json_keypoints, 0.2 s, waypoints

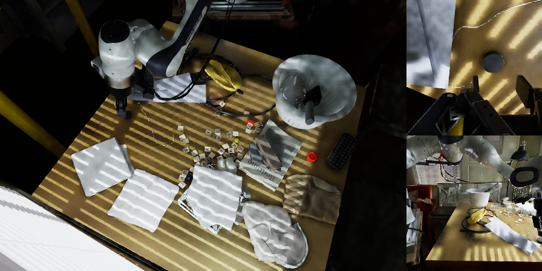R 637 -445 54, 1 -21 -98, 99 10 -1, 50. Camera 1143 -170 834, -45 1 -89, 1 100 0
{"arm": {"points": [635.5, -420.1, 171.0, 601.8, -448.4, 54.0, 671.6, -441.3, 53.2]}}

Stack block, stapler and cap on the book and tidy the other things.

{"arm": {"points": [633.3, -418.9, 154.3, 600.2, -446.0, 36.8, 670.0, -440.1, 36.7]}}
